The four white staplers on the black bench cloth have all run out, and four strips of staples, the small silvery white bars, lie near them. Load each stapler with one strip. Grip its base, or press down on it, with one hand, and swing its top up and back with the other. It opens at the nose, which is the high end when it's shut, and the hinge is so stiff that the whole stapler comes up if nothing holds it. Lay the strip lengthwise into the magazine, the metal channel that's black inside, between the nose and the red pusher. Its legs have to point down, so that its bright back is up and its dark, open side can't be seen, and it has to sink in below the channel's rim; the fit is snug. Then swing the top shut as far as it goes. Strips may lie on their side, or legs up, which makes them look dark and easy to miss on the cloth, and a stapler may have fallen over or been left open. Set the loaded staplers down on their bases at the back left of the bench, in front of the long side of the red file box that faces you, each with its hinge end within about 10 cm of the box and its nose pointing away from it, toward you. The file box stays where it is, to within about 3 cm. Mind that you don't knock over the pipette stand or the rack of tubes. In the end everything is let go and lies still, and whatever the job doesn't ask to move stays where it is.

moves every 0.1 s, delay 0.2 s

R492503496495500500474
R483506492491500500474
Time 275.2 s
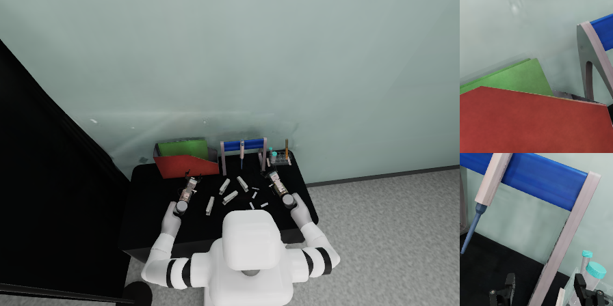C552 R558778432463504593587468536070e609758297 L442780424518508598591537480069e415757284

R474506486487500500482
R469509483484500500500
R465508482483500501500
R465508483483500501500
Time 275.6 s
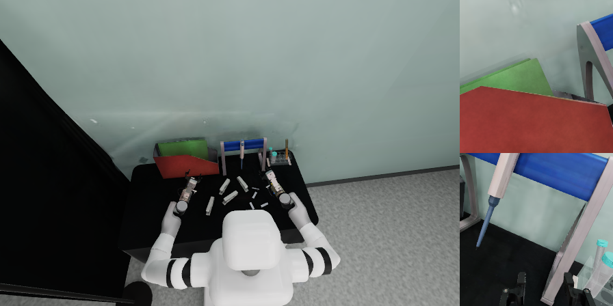C552 R550781427464522591588474541045e608759296 L442780424518508598591537480069e415757284

R464506484484499501500
R465506484484500500500
R466508484484500500500
R467508486485500501500
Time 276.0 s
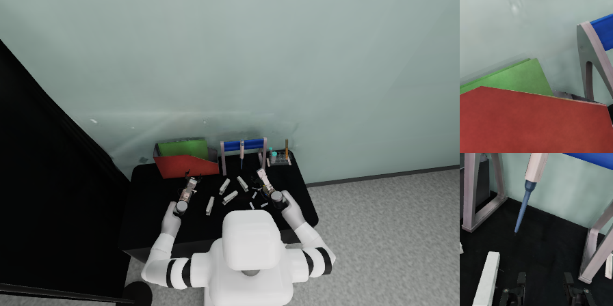C552 R538787420466545582588484545045e603761298 L442780424518508598591537480069e415757284

R479504493491500501500
R483505494493499501500
R486510493491500500500
R484510493491500500500
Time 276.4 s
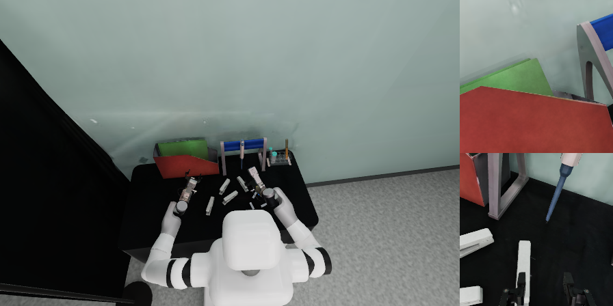C552 R529790415465558574588492547045e596763302 L442780424518508598591537480069e415757284

R486507495494500500500
R492504498497500500500
R495505498496500500500
R497507498496500500500
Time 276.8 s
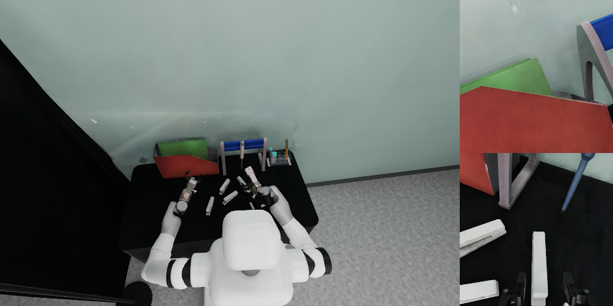C552 R524793412466565568588496548045e592764304 L442780424518508598591537480069e415757284

R496506499496500500500
R497507499496500500500e501497507
R496506500497500501500e502496507
R499507500497500499500
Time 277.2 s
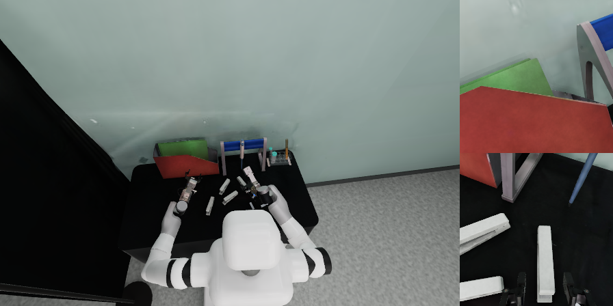C552 R523796411466569564588499548045e590764305 L442780424518508598591537480069e415757284

R499504500
hold
hold
hold
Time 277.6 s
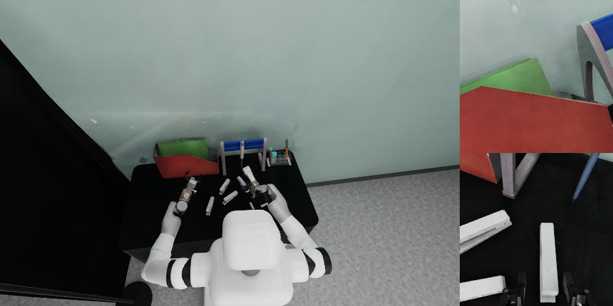C552 R523797412466571562588500548045e590763307 L442780424518508598591537480069e415757284

hold
R499508507
R499515514
R500512511
R498510509
R495510510
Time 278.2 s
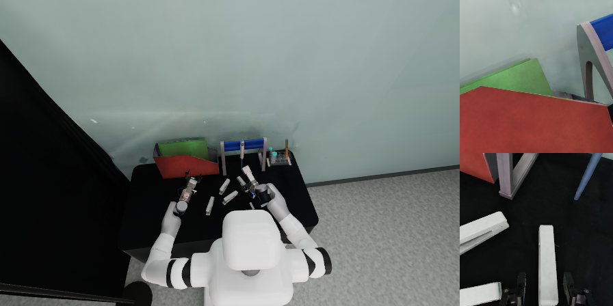C552 R522802415466571562588500548045e589762309 L442780424518508598591537480069e415757284

R496509508
R498503504500500500460e502497505
R499500502500500501460e504497503
R502500502501500500468
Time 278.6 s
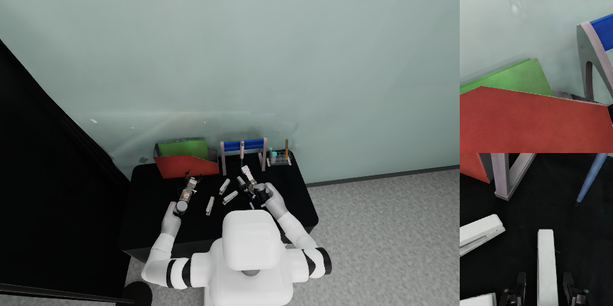C552 R520805417466571562588500548033e588762312 L442780424518508598591537480069e415757284

R502501501500500500481
R502500500500500499481
R502500500500500499481
R501489500
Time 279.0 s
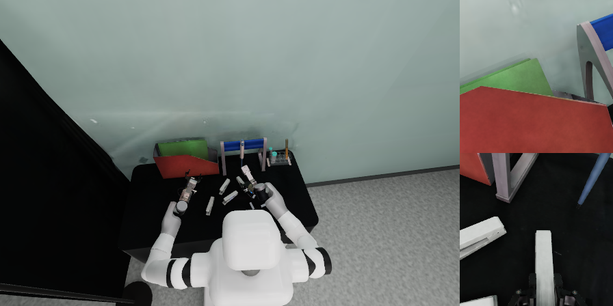C552 R520804418466571562588501548020e588761312 L442780424518508598591537480069e415757284

R501478500
R500480502
R500490503
R500498501
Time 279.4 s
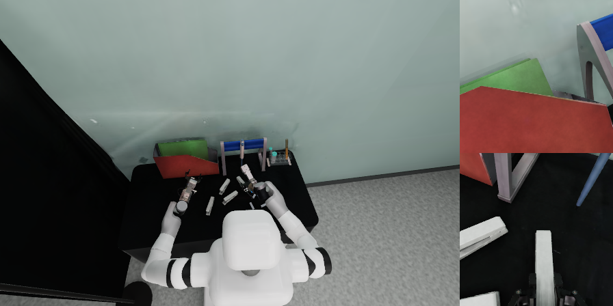C552 R521800417466571562588500548020e589761313 L442780424518508598591537480069e415757284

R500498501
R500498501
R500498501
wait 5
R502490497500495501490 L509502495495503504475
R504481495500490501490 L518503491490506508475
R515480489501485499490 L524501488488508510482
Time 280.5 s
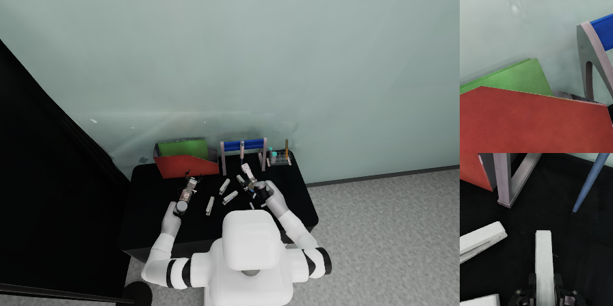C552 R520798417463571560586501551020e592759313 L443781424519512597590538478062e414756284

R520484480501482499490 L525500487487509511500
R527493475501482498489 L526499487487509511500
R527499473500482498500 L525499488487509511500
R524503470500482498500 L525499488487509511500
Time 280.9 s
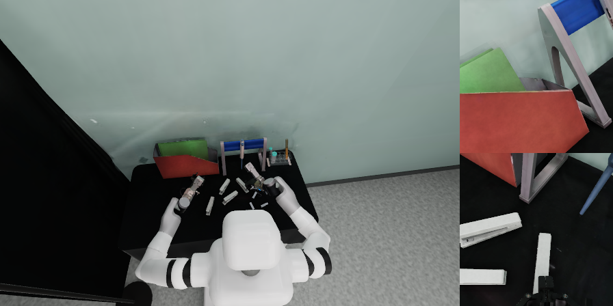C552 R527790410449569551572501570000e606752314 L452783419527535590580543459045e410752285

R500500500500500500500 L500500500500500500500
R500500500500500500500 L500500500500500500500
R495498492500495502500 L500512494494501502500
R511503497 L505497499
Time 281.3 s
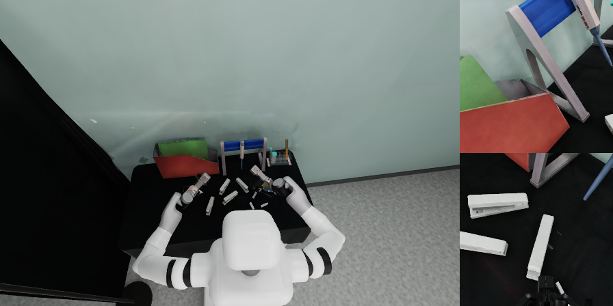C552 R528789405443569545563502578000e615746313 L456785416529545584576543451045e408749288

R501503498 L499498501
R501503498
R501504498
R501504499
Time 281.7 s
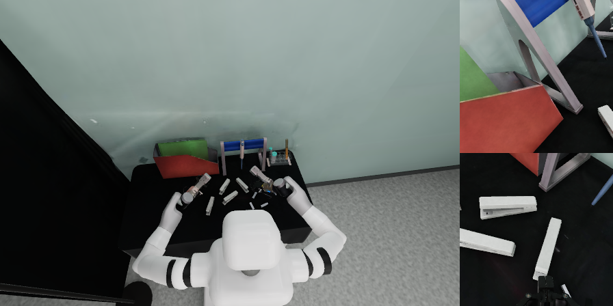C552 R531789405443569545562500578000e616745312 L458784416530546583574543449045e408749288

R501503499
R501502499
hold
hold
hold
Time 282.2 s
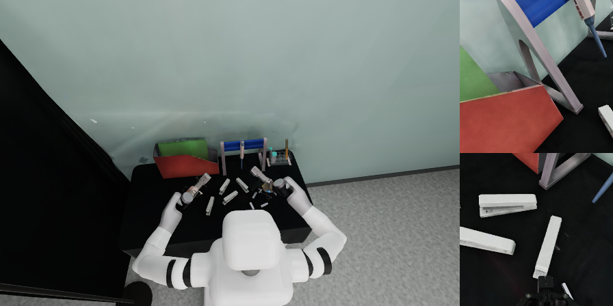C552 R531790405443569545562500578000e615746312 L458784416530546583574544449045e408749288

hold
R496505504499505500540
R492511507499510499540
R487513506499511500537
R488511505499510501517
R491509505499508501505
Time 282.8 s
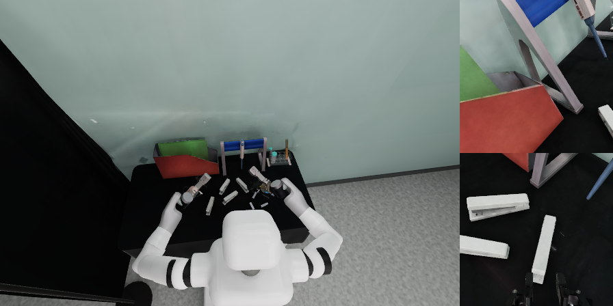C552 R529793407450570550570499571039e611750312 L458784416530546583574543449045e408749288

R494507504499506500500
R495506503500505500500
R495505503500505500500
R495505503499505500500e492504501
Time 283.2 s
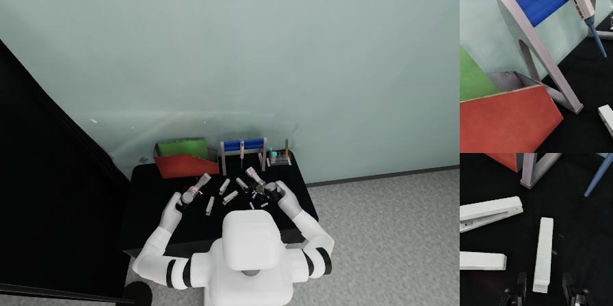C552 R527797409455571555577499564043e605755311 L458784416530546583574543449045e408749288

R495505503499505500500e493503502
R495505503500504500500
R495503502
R498501500
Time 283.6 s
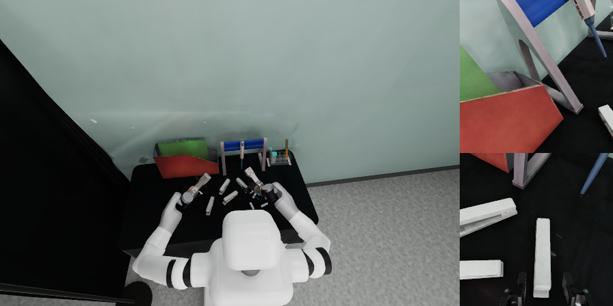C552 R525799410459571557581499558043e602756311 L458784416530546583574543449045e408749288

R499500500
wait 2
R495506506
R492512512
R494509509
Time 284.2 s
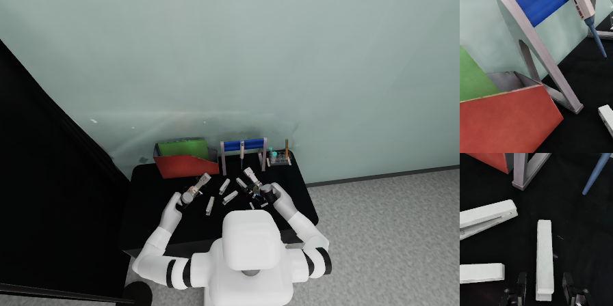C552 R524800411459571558582500558043e600757311 L458784416530546583574543449045e408749288

R495507508
R494508509
R494507507
R497502503500501500460
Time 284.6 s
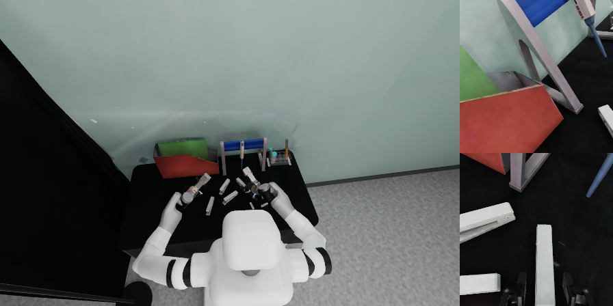C552 R522804414459571558582500558043e598757314 L458784416530546583574543449045e408749288

R499499502500501500460
R499499501500500501469
R500499500500500501481
R500499500500500500481
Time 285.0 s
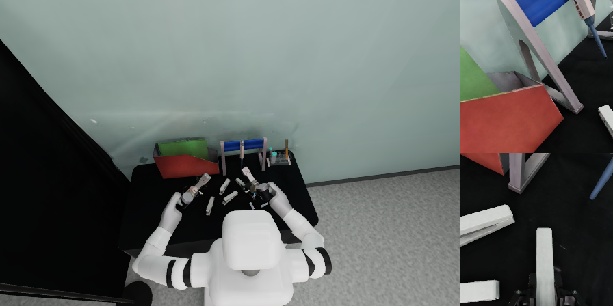C552 R521805415460571558582500557020e596757314 L458784416530546583574543449045e408749288

R501499501500500500481
R501488501
R501477501
R500480503
R500491503
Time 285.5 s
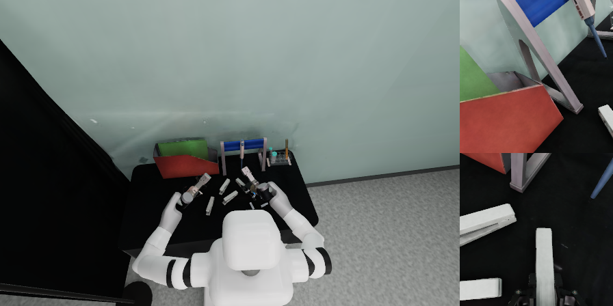C552 R521802414460572557582500558020e596757315 L458784416530546583574543449045e408749288

hold
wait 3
R502489498500495500490 L498496502503498500500
R504479495500490500490 L496492505506497499500
R514477488501486499490 L508497497498502503500
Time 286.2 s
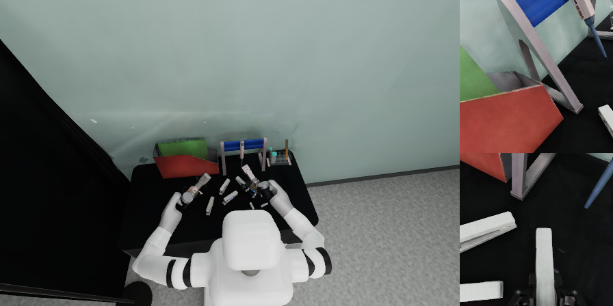C552 R521799414457571556580501560020e600755315 L457783417529545584575545451045e407749288

R521482480501483499490 L520504490490506507500
R518491486501489499490 L517497494493505506500
R518496485501489499490 L517497494493505506500
R518498475500484500490 L520502490489507509500
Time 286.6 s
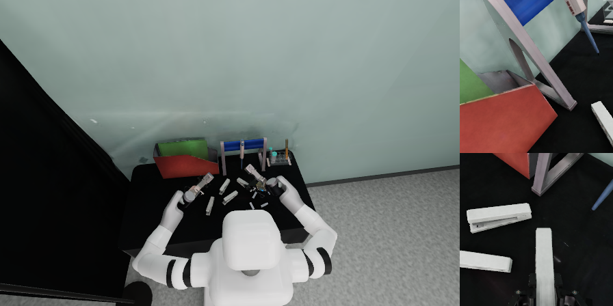C552 R528791409448571548568500574020e611747316 L461783415530553580570545444045e407747291

R520500483500490499490 L517498494493506506500
R512500479500489499490 L517496495494505506500
R503500467500484500490 L521502490489507509500
R506502478500489499490 L519497494493506506500
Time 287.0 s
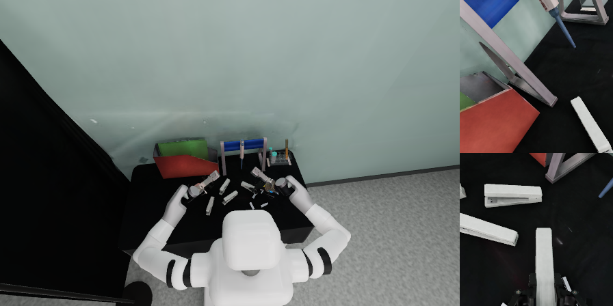C552 R533791400439570537552501585020e620740313 L467786411529567569561543433045e408744298

R495501479500489499490 L518496496493505506500
R484500472500485500490 L520503490489506509500
R487500479500488500490 L519498495493506506500
R484501482500488500490 L518498496493506506500
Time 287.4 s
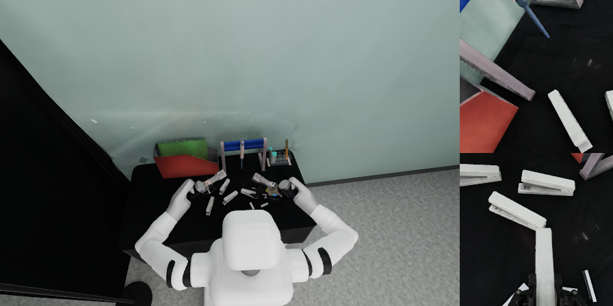C552 R531791389434571524535501594020e624736312 L474787407527579555550537422045e410740307

R477500479500485500490 L519502491489506509500
R480500484500489500490 L518498495493505506500
R480502485500488500490 L518498496493506507500
R475505480500484500490 L520504490489507509500
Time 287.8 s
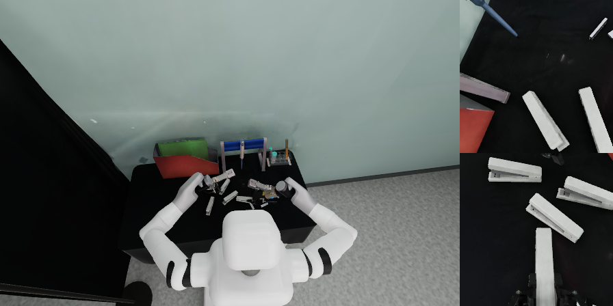C552 R525791382431571513519501598020e623736315 L481787404523587543541531414045e414734318

R479504484500488501490 L519499495493505506500
R482512488500488501490 L517501495493505507500
R482522486500484500490 L519506490489507510500
R485517488499489500490 L518502494493506507500
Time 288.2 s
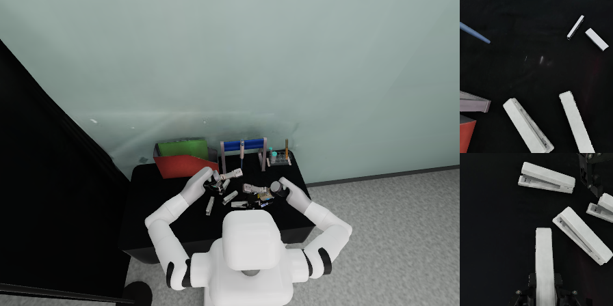C552 R518794376429571500500500600020e619737318 L487789401517594528532522408045e420727327

R494516496500495500490 L516503497493505507500
R498520499500495500490 L517510492489507509500
R498519497499496500490 L520515492487509511500
R498511498 L514518495488508511500e549475520
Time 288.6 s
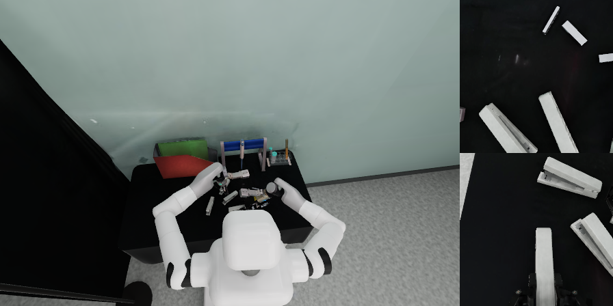C552 R515802373430571491487500599020e615739321 L494792397509599512521510403045e431720335

R499505499 L508512499493504507500e532479512
R499503498500500500515 L501501505500502504500
R498501499500500500515 L500499502
R499501498500500500513
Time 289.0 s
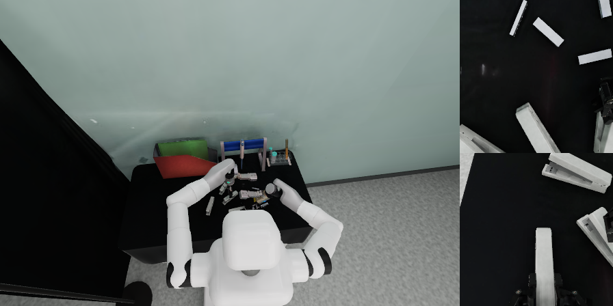C552 R515804373430571491487500599020e613740322 L497797396500600500514500401045e443714341

R499501499
R499501498
hold
hold
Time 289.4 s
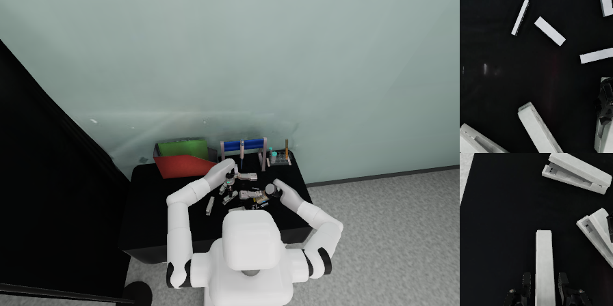C552 R514804372430571491487500599033e614740322 L498796396499600500514500401045e443713342

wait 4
R502494500
R503488501
R503489502
R503489504 Le502490502
R503489502 Le502488502
R503488503 L497498503
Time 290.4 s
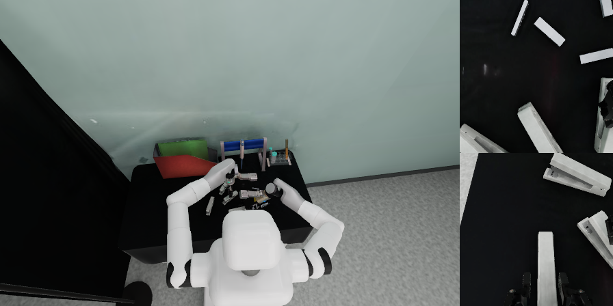C552 R515801371430571490486501599033e615739322 L498797395500600499514499401045e443713342

R503490503
R503490503
R503490503
R503490503 Le502488502
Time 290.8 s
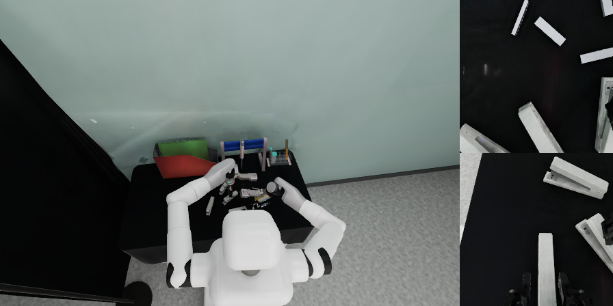C552 R516798372430571490486500599033e616738322 L498797396499600500513500401045e444710342

R502493502 Le503487502
R501495502 L498498503
R501497502
R501498503
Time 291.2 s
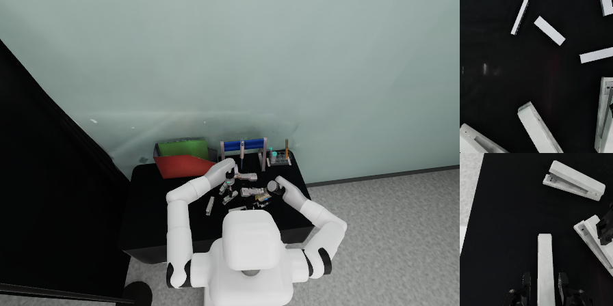C552 R516796372430571490486500599033e616737322 L497796396499600501513501401045e444708343

R501498503
R501498503
R501498502
hold
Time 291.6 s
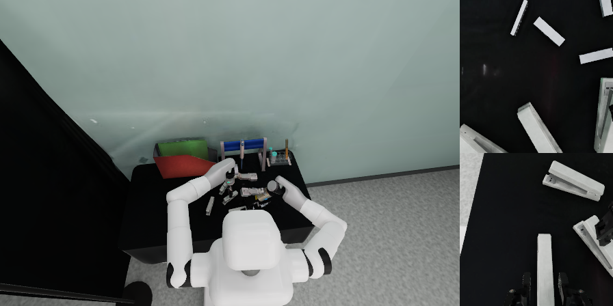C552 R516796372430571490486500599033e616737322 L498797396499600500513500401045e444708343

hold
hold
hold
R503500498505501496467
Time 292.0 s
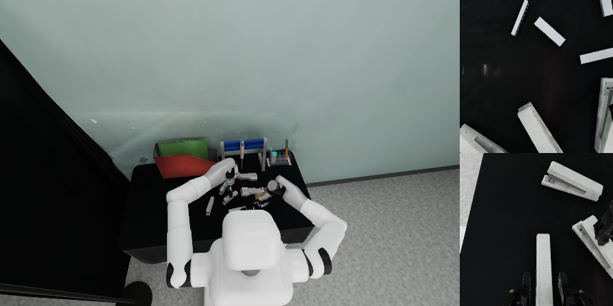C552 R516795372430571490487500599033e617736321 L498797396499600500514500401045e444708343

R506499497511502492467
R507500492514502491478 L501490495
R508503490515501490500 L503480491
R507504490513501491500 L507481481
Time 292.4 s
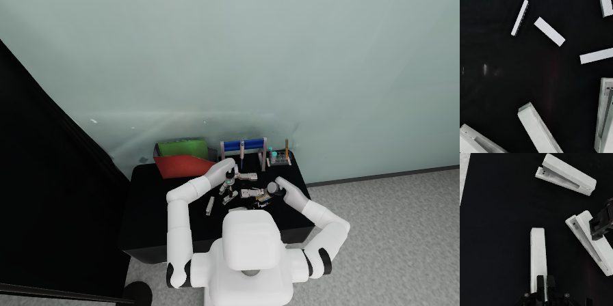C552 R518795373436577503489487599000e620735319 L498796395499600500514500401045e444706343

R504503491510501493500 L510487472e489487499
R505504492509501493500 L512492466e490491499
R505504492509501493500 L509497468
R505504492510501493500 L511504466
